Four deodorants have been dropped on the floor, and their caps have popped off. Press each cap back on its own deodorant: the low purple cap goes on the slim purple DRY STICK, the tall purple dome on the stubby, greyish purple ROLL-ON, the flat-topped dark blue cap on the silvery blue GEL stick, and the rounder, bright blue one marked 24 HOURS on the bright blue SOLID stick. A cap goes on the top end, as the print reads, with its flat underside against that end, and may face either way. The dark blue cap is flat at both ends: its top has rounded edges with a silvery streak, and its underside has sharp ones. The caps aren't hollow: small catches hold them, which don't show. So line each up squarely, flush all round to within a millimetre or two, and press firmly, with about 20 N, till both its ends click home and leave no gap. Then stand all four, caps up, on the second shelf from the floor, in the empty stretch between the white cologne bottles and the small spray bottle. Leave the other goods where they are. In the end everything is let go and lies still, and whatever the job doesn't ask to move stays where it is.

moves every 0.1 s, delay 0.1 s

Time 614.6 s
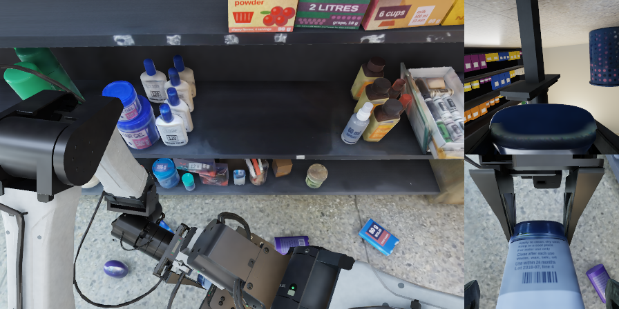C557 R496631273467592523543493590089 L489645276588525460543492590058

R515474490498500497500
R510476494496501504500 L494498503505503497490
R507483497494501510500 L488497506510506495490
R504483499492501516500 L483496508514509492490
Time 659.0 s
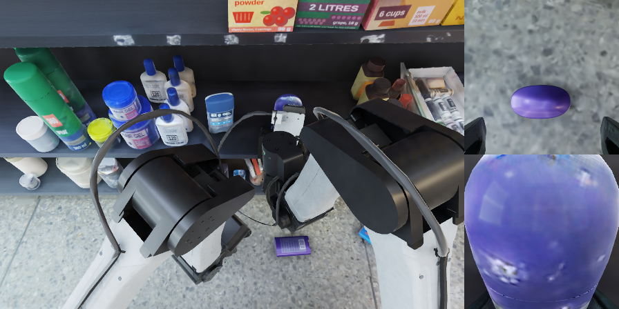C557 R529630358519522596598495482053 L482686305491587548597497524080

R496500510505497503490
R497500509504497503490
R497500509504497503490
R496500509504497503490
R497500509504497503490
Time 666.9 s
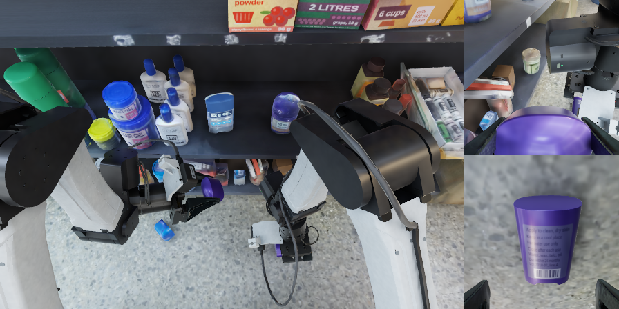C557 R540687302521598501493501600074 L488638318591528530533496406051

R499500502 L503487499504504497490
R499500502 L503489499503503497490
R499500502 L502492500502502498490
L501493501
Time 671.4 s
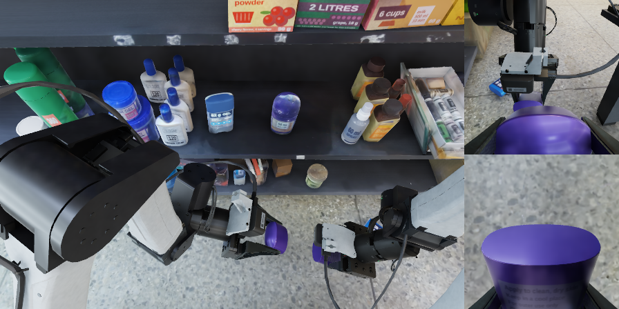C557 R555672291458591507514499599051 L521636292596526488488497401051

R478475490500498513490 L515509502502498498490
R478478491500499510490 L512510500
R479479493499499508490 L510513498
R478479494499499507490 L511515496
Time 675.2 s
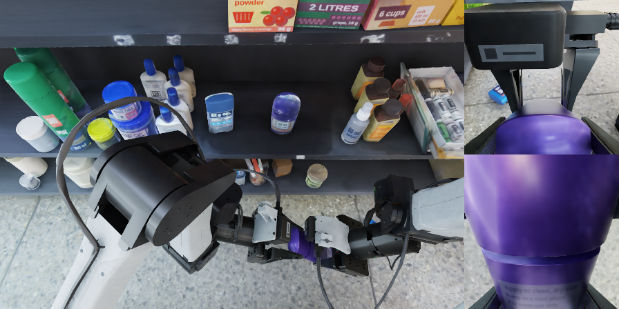C557 R544658289448585506513501599051 L533644293597523490489501401051

R449458507508497536490 L495545477483499518490
R451458508511497535490 L494545475481499518490
R451459510513497534490 L494545474480498518490
R454459509512498533490 L494543476483498517490
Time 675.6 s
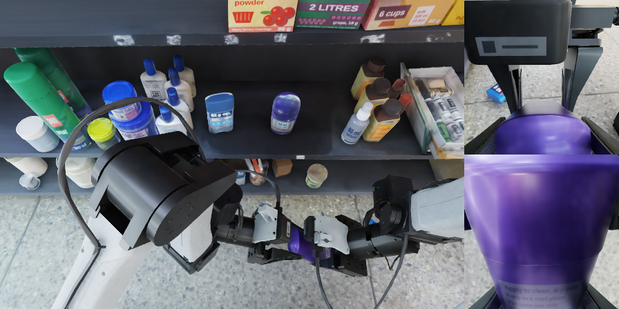C557 R543658289447585506513501599051 L533645292597524489489498401051

R454458511511498534490 L494541480485497517490
R454457511506497535490 L495539485489498516490
R453457509501496536490 L496538489493499516490
R453457509501497536490 L496538489494499515490
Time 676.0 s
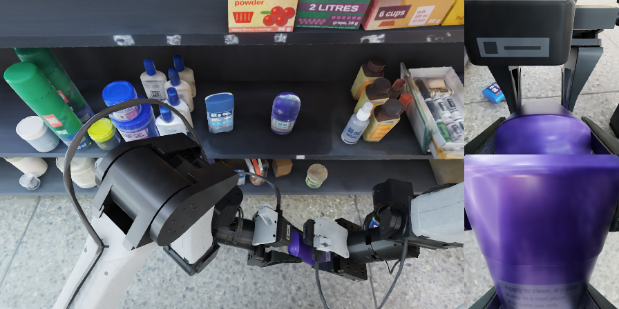C557 R543659288448585507513501599051 L533645291596523488488498401051

R453458508501497536490 L495538489494499516490
R462468502500498529490 L495531488495500513490
R473478500499499521490 L495522491497500510490
R484487499499499513490 L496513494499500506490
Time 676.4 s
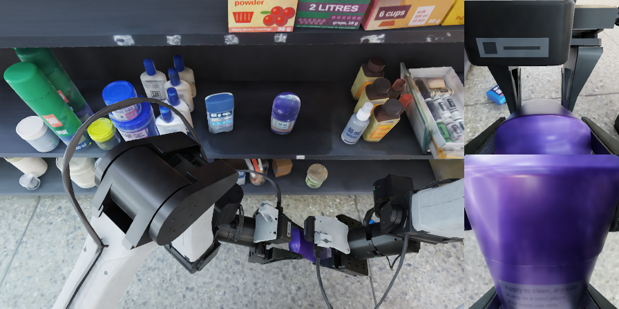C557 R544658290449585507512500599051 L533645293597523489489499401051

R492494498499499507490 L496506497501500504490
R493495498499499506490 L496505497501500503490
R500501497498499501490 L497501498502500502490
R506506497498500497490 L497496500503500500490
R510509496498500494490 L497493502504500499490
R513512496498500492490 L497490503504500498490
R514513496498499491490 L497490503505500498490
R513512496498499491490 L498490503505500498490
R513512496498499491490 L498490502504500498490
R514512496498500491490 L498490502504500498490
R514512496498500491490 L498490502505500498490
R514512496498500491490 L498490502504501498490
R512512496498499492490 L498490502504501498490
R509509497499499494490 L499492501504501498490
R507506498499499496490 L499494500503501499490
R505504499500499497490 L500496500502501499490
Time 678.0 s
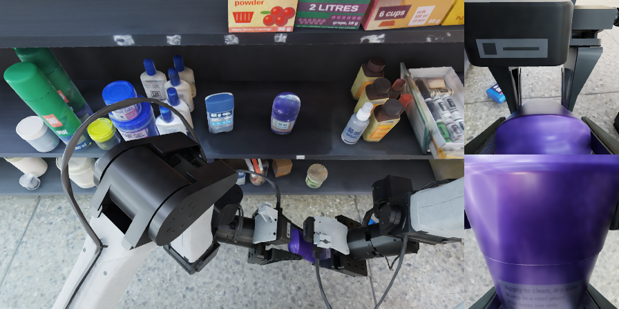C557 R543658289448585506512500599051 L533645292597524489489499401051

R503503499500499498490 L500498499501501500490
R500501499500499499490 L500500498
R499501500500499500490 L500501498500501501490
L500501498
hold
L500501498
L500501498
L500501498
L500501498
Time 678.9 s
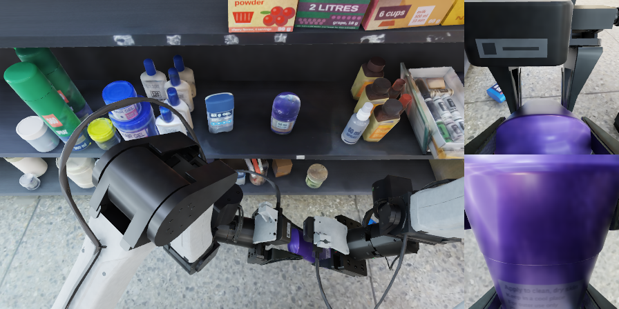C557 R543658289448585506512500599051 L533645293596524490489499401051

hold
hold
hold
hold
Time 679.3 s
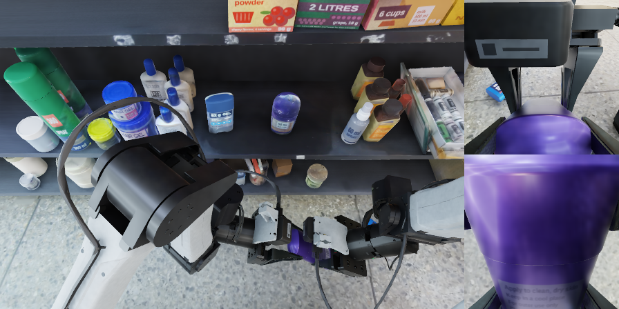C557 R543659289447585506512500599051 L533645292596525489489499401051

R501500500 L500500500
R500499500 L499500501
L499500500500500500533
L499500500500500500533
L499500500500500500527
R496496501501500504490
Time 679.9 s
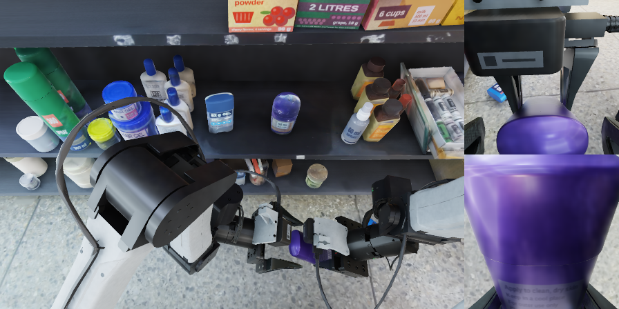C557 R544660289451587505512501599051 L533645292596525489489502401082

R494496501501500505490 L500501501497499500500
R494496501501501504490 L500501501497499500500
R494496501501501504490 L490499502497499500500
R495496501500501504490 L480497503
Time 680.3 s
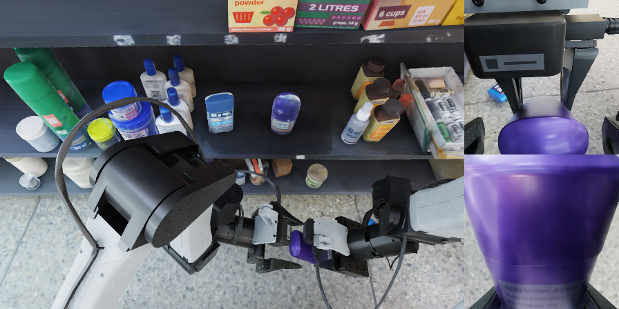C557 R544660289450587505511500599051 L533645292596525489488502401082

R496497501500501503490 L471495504
R497498500 L469491505
R495493506502505503490 L467501504500497501500
R492488511505510505490 L464514502498494503500
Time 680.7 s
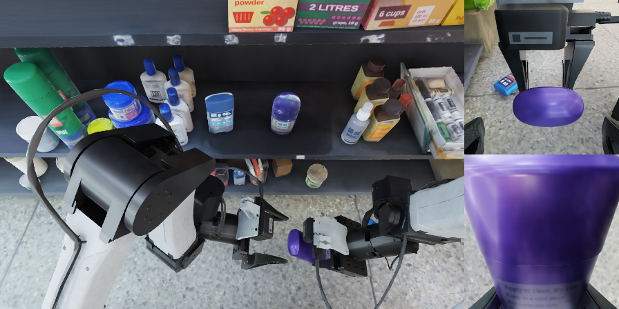C557 R543659289448585506512500599051 L524643295597524492492500400082

R489484516507513506490 L462524501496491505500
R489480524510515506490 L462527502497490505500
R489479530512516506490 L461530503497489505500
R490480531512517506490 L461531502498489505500
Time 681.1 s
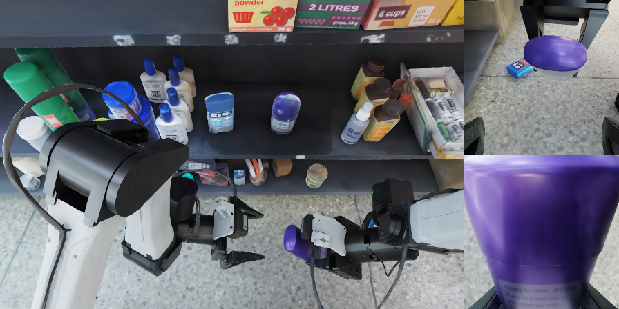C557 R539655290444582513522499598051 L512647296596527502502497400082

R490479531512517506490 L461530503498488505500
R491479533512517506490 L461529503499488504500
R491477534513517506490 L462528503499488504500
R492476535513517506490 L461528501499488505500
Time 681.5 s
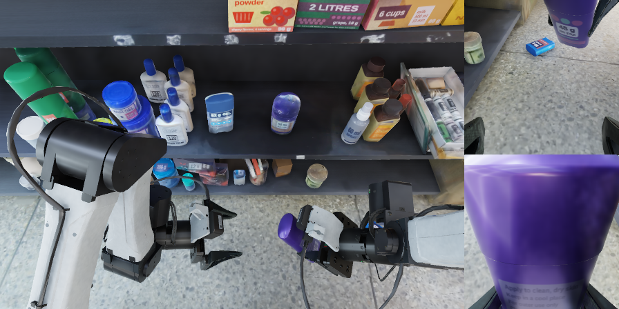C557 R535651293442578525536496593051 L499654299594531515517496402082

R492475536514518506490 L462528500499489505500
R493474537514517505490 L463528500498489505500
R494473538515518505490 L462529499497489505500
R496472540516520504490 L462530497496489504500
